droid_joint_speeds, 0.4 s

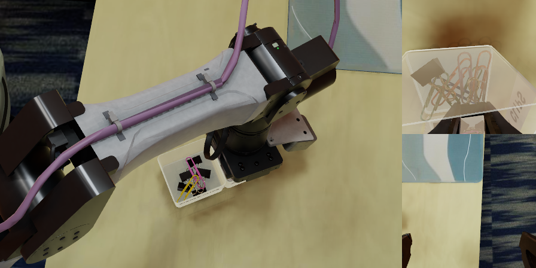R joints -14 75 91 -78 -6 -12, 279 -358 305, 48 -1 -88, 0 -100 1, 90. L joints -54 139 115 -76 9 12, 232 -48 27, -23 5 -97, -88 -44 18, 20. Camera 60 -12 789, 27 2 -96, 6 -100 0

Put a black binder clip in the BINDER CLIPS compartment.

[0.00, 0.00, 0.00, 0.00, 0.00, 0.00, 0.00, 0.03, 0.00, 0.47, -0.46, 0.00, 0.03, 0.82]
